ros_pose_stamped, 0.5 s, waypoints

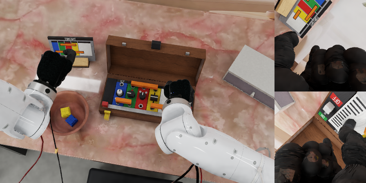R 429 -110 120, 14 1 -99, -99 2 -14, 29, tips 11 -124 199, 7 -168 198, 8 -122 129, 21 -120 123, 31 -118 111. L 469 280 186, 54 -3 -84, 84 -5 55, 39, tips -13 117 191, -13 172 194, -1 122 126, 9 123 120, 18 125 101. Camera 85 -24 957, 38 6 -93, 15 -99 0
right_pose: {position: {x: 0.4293, y: -0.1101, z: 0.1200}, orientation: {x: -0.699, y: 0.711, z: -0.045, w: 0.057}}
right_gripper: {position: 0.0287}
right_thumb: {thumb_x: 0.0108, thumb_y: -0.1244, thumb_z: 0.1990}
right_index: {index_x: 0.0073, index_y: -0.1676, index_z: 0.1978}
right_middle: {middle_x: 0.0083, middle_y: -0.1217, middle_z: 0.1294}
right_ring: {ring_x: 0.0213, ring_y: -0.1203, ring_z: 0.1233}
right_little: {little_x: 0.0315, little_y: -0.1177, little_z: 0.1110}
left_pose: {position: {x: 0.4690, y: 0.2802, z: 0.1863}, orientation: {x: 0.696, y: 0.659, z: 0.196, w: 0.206}}
left_gripper: {position: 0.0394}
left_thumb: {thumb_x: -0.0129, thumb_y: 0.1169, thumb_z: 0.1907}
left_index: {index_x: -0.0126, index_y: 0.1718, index_z: 0.1938}
left_middle: {middle_x: -0.0009, middle_y: 0.1220, middle_z: 0.1256}
left_ring: {ring_x: 0.0088, ring_y: 0.1230, ring_z: 0.1199}
left_little: {little_x: 0.0178, little_y: 0.1248, little_z: 0.1005}

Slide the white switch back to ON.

right_pose: {position: {x: 0.4400, y: -0.1589, z: 0.1122}, orientation: {x: -0.692, y: 0.715, z: -0.073, w: 0.071}}
right_gripper: {position: 0.0342}
right_thumb: {thumb_x: 0.0098, thumb_y: -0.1233, thumb_z: 0.1996}
right_index: {index_x: 0.0067, index_y: -0.1689, index_z: 0.1983}
right_ring: {ring_x: 0.0212, ring_y: -0.1203, ring_z: 0.1231}
left_pose: {position: {x: 0.4691, y: 0.2803, z: 0.1860}, orientation: {x: 0.696, y: 0.659, z: 0.196, w: 0.206}}
left_gripper: {position: 0.0381}
left_thumb: {thumb_x: -0.0137, thumb_y: 0.1160, thumb_z: 0.1910}
left_index: {index_x: -0.0132, index_y: 0.1727, index_z: 0.1941}
left_little: {little_x: 0.0178, little_y: 0.1249, little_z: 0.1005}
